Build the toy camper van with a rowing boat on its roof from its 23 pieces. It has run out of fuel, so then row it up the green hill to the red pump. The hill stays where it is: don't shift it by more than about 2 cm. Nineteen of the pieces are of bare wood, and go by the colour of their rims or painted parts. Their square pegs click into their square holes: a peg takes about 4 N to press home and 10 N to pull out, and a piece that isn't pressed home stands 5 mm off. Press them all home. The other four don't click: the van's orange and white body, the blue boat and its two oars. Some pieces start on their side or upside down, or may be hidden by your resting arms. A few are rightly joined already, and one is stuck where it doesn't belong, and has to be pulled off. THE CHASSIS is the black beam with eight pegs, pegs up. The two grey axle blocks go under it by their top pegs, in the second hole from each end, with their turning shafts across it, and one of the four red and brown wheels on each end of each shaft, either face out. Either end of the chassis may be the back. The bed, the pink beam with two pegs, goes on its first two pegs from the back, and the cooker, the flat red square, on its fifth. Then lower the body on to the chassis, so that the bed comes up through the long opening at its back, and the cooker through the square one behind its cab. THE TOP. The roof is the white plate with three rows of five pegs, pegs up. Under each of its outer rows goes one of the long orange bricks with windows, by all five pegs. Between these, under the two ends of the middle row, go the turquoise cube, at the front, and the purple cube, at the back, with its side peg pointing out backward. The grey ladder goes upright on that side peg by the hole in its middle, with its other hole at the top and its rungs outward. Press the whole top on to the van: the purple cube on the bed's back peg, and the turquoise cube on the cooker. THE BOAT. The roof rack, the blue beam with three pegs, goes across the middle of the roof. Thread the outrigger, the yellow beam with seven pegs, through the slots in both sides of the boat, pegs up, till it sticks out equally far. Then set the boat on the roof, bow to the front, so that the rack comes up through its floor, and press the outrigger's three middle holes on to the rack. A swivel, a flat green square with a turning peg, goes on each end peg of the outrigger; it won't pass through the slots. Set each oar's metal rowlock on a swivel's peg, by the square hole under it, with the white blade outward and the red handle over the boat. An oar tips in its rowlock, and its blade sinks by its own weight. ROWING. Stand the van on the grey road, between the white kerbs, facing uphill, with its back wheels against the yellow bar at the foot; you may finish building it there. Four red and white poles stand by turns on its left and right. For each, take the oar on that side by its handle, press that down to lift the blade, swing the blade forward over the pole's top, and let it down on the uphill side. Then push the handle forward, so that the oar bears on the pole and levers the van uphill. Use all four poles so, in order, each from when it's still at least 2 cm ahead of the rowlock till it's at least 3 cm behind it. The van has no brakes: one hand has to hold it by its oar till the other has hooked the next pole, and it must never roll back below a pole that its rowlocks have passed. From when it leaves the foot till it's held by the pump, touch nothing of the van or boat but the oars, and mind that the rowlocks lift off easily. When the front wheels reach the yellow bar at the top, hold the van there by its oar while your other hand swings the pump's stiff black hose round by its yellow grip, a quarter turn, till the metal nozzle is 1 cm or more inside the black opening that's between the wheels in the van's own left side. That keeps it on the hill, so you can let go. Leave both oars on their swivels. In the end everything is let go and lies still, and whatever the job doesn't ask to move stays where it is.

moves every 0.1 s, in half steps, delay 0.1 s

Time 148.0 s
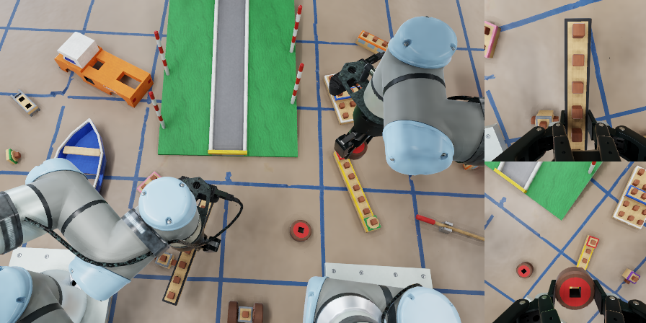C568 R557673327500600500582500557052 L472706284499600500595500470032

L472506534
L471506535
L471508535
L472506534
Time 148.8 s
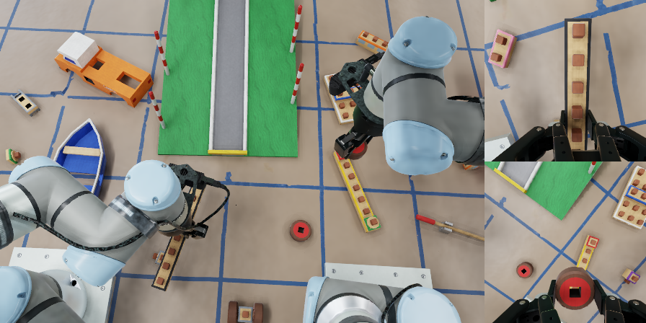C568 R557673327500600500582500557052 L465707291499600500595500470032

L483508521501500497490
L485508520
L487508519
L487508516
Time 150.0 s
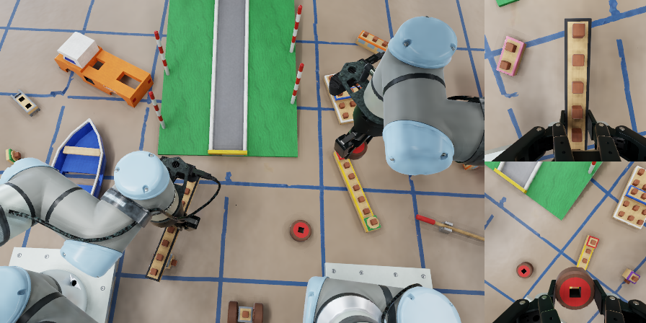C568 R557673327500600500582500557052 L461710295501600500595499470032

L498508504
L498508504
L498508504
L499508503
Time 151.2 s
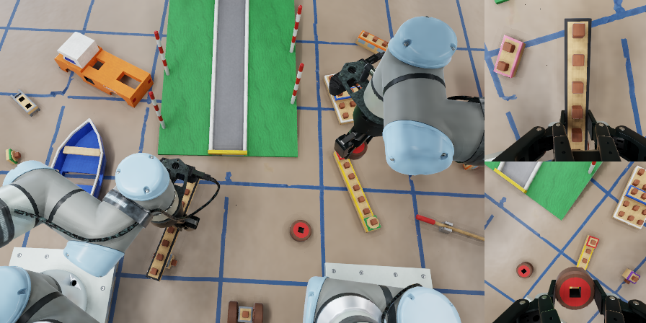C568 R557673327500600500582500557052 L461713296501600500595499470032

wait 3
L499500503
L501502504
L501504504
L501506502
L501508502
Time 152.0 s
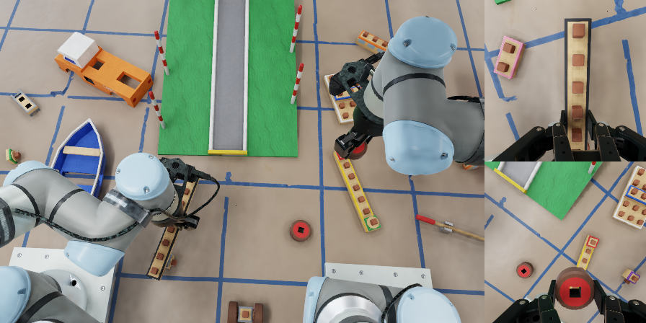C568 R557673327500600500582500557052 L461713296501600500595499470032

L500508500
L500506500
L500506500
L500506500
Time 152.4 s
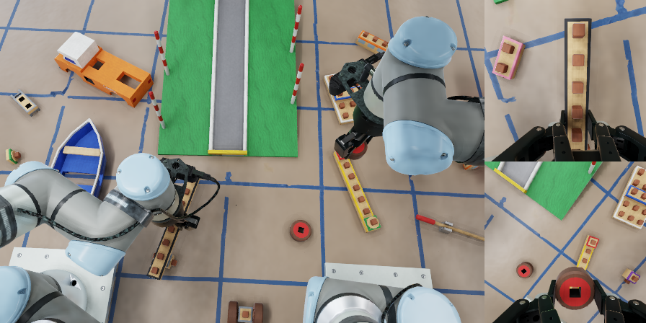C568 R557673327500600500582500557052 L461714297501600500595499470032

L502508499
L501506497
L501506497
L501504497
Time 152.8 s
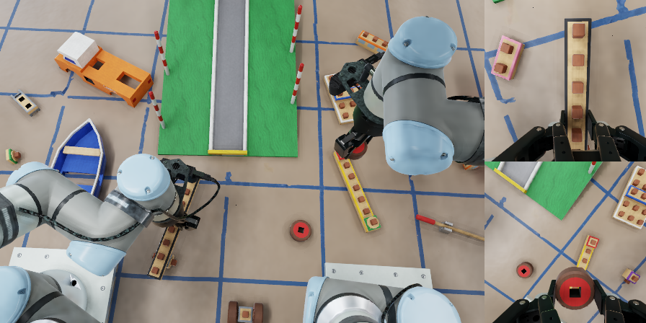C568 R557673327500600500582500557052 L461715297501600500595499470032

L502502499
L500500500
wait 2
L500502500
L500504500
L502506499
L502508499
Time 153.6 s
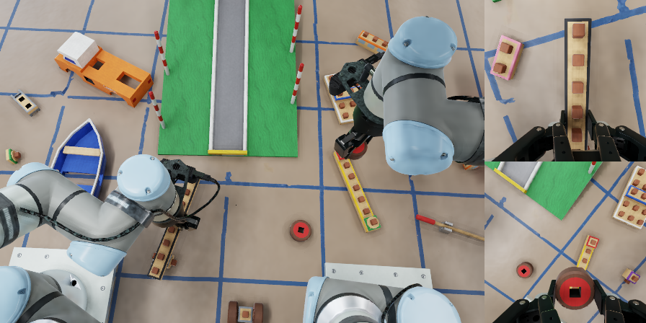C568 R557673327500600500582500557052 L461716297501600500595499470032

L501508497
L501508497
L501508497
L499508498
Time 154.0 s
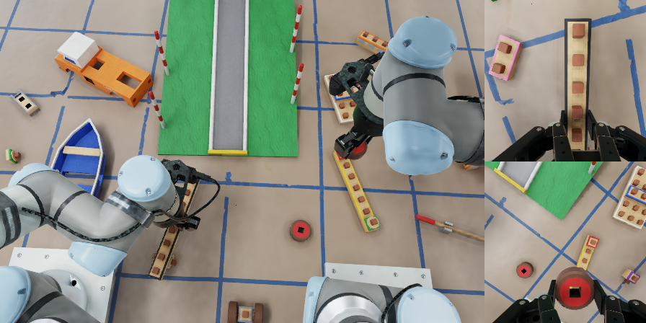C568 R557673327500600500582500557052 L461716297501600500595499470032

L499506498
L499504498
hold
hold
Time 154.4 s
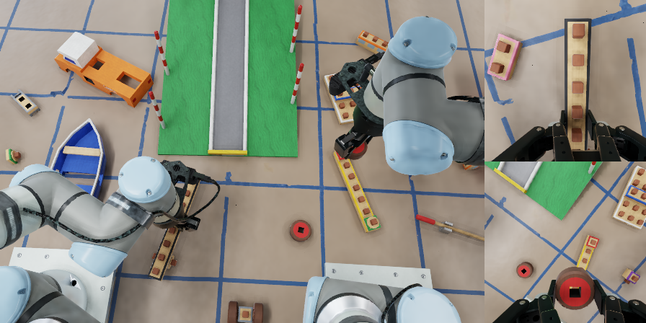C568 R557673327500600500582500557052 L461717296501600500595499470032

hold
L500502500
L502502499
L501502497
L501502497
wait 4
L500488500
L500476500
L500464500
L502466503
L507464500500508500490
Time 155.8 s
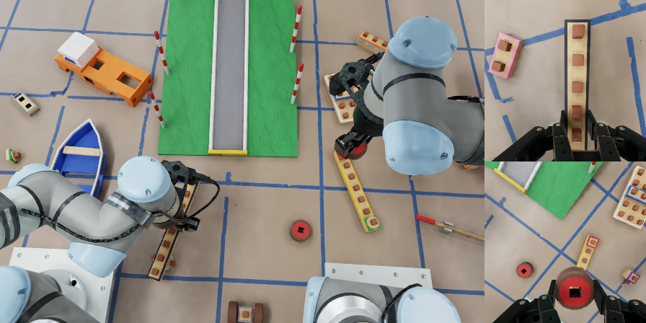C568 R557673327500600500582500557052 L460716296500600500595499470032

L510462498502516499490
L517462493502530499490
L523460491502540499490
L523468491502536499490
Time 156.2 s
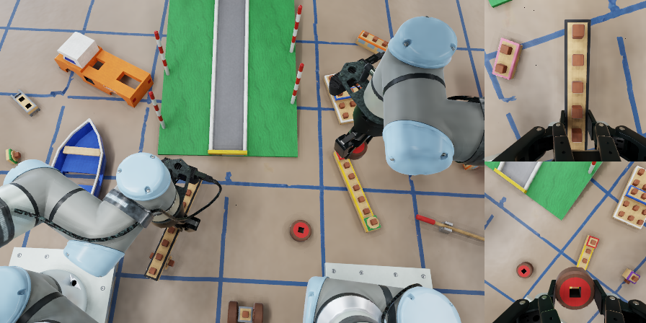C568 R557673327500600500582500557052 L461712295500600500594499465032

L526470489500542500490
L528470488500546500490
L526474489500540500490
L530474487502546499490
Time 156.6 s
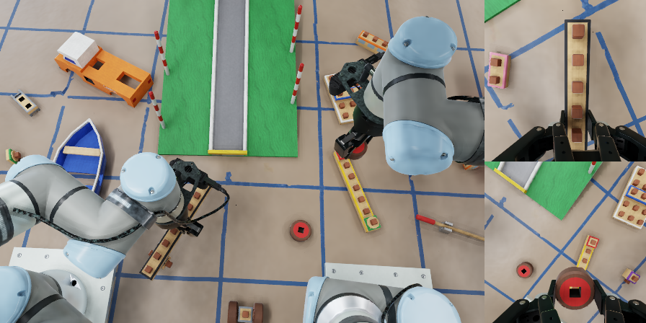C568 R557673327500600500582500557052 L464708294500600499586499449032

L531476486502548499490
L528480488502542499490
L530480487500546500490
L533480484500550500490
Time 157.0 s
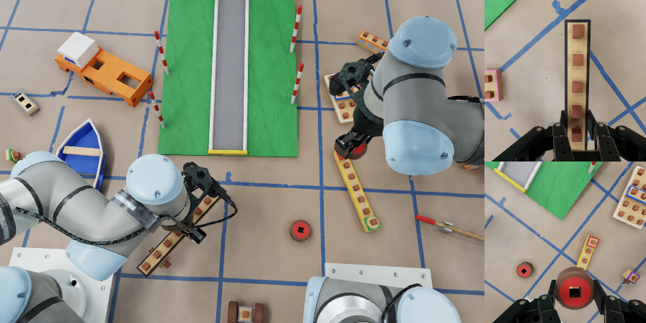C568 R557673327500600500582500557052 L468706292501600500575499434032

L528484488500542500490
L530484487500548500490
L533484484502550499490
L528486488502542499490
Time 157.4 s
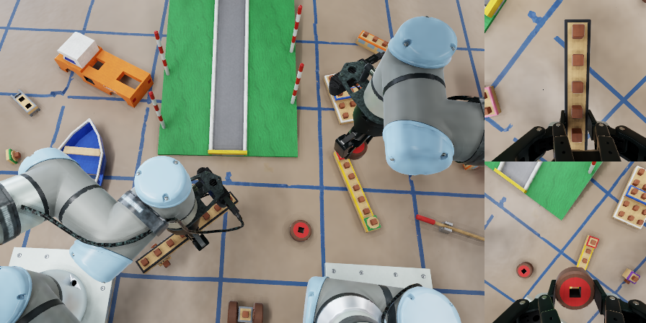C568 R557673327500600500582500557052 L471704290501600499561499421032

L530484487502546499490
L533484484502550499490
L525486487500542500490
L530486487500546500490
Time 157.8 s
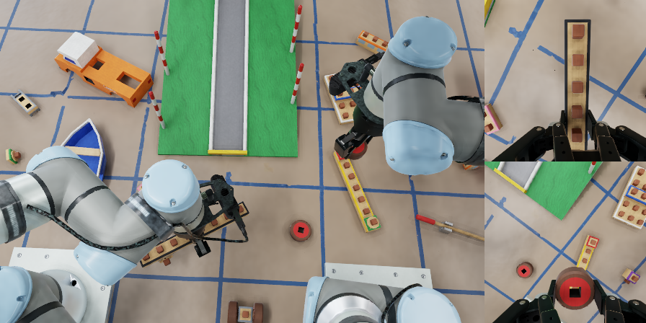C568 R557673327500600500582500557052 L475702288501600500545499411032

L533486484500550500490
L528490488500542500490
L530488487500546500490
L533488484502550499490
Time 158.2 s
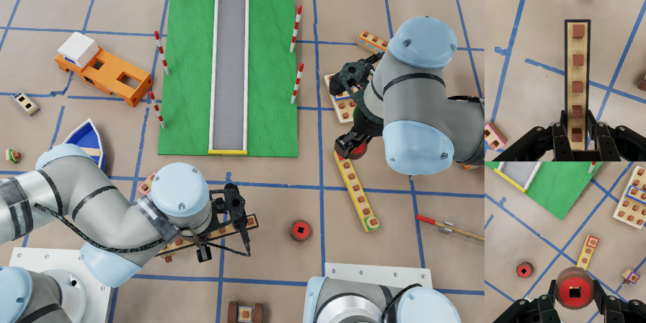C568 R557673327500600500582500557052 L478701286501600499527499404032

L536488482502558499490
L540488480502562499490
L541488479500566500490
L544488479500568500490
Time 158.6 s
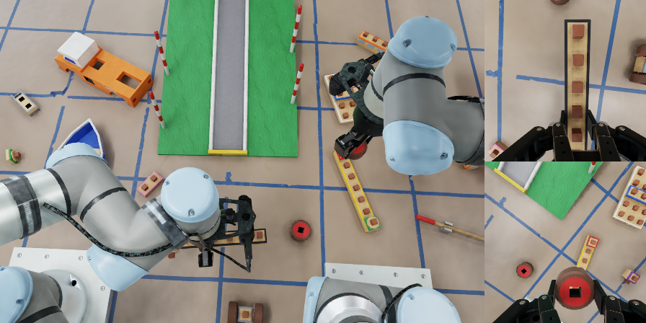C568 R557673327500600500582500557052 L482700284501600499504499400032

L544488479500568500490
L544488479499568498490
L544488479499568498490
L543490478501568497490
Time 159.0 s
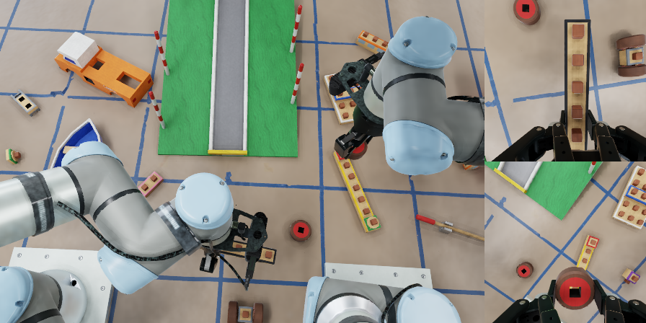C568 R557673327500600500582500557052 L487699281500600499476499403032

L544490476502568499490
L544490476502568499490
L546492478502568499490
L546492478500568500490
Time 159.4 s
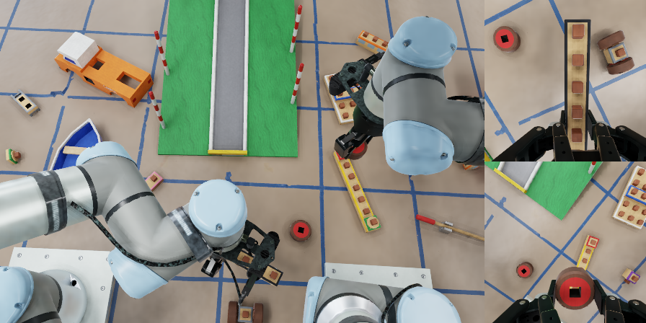C568 R557673327500600500582500557052 L492698278501600499450499413032

L536494485500552500490
L535494483500552500490
L536496482500552500490
L530496487499542498490
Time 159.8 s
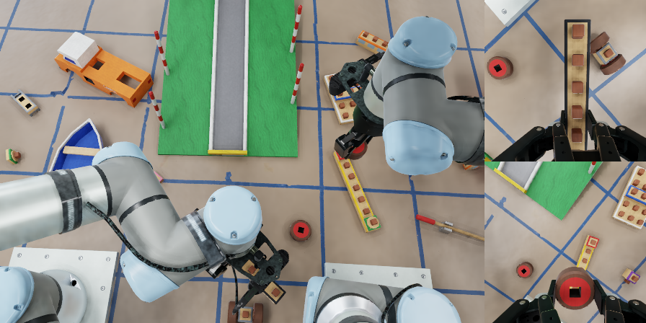C568 R557673327500600500582500557052 L497698276500600499431499428032

L533496484499546498490
L535498483499550498490
L530498487500542500490
L533498484502546499490
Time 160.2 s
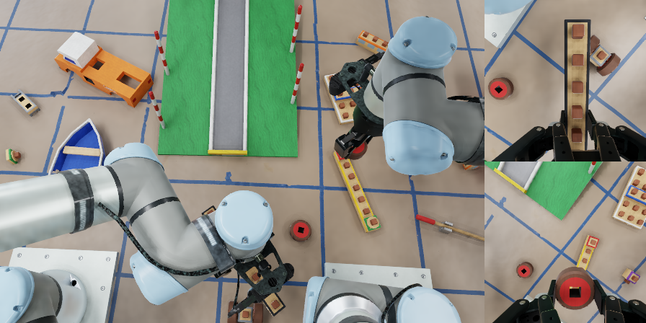C568 R557673327500600500582500557052 L500697274500600498418499443032

L533500484502548499490
L530500487502542499490
L531500486502542499490
L530502487499540498490
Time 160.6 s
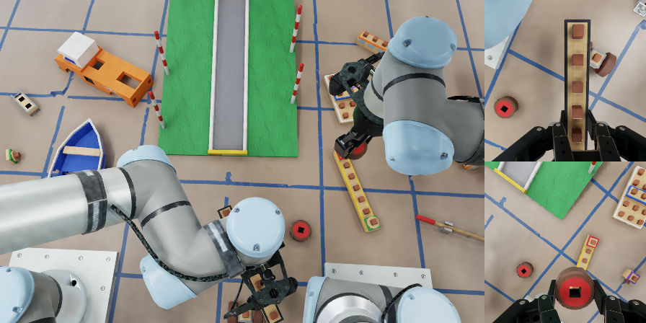C568 R557673327500600500582500557052 L504698272500600498409499459032

L530502487499540498490
L525502490499532498490
L525502490500532500490
L523504491500530500490
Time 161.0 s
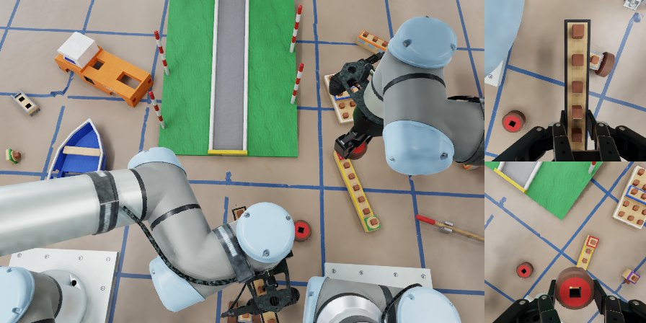C568 R557673327500600500582500557052 L507698270500600498403499474032

L523504491502530499490
L521504492502528499490
L520504494502524499490
L517504493500522500490
